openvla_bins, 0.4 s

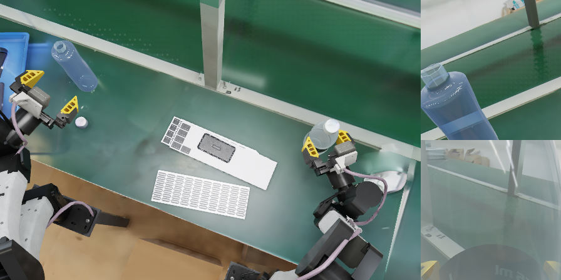R 283 -7 902, -34 -91 25, 94 -35 1, 62. L -380 -130 880, 54 -77 33, 78 60 14, 93. Camera 1031, 0 -27 -96

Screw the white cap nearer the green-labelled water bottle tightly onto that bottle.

135 133 149 128 125 130 139 93 92 154 108 158 128 254
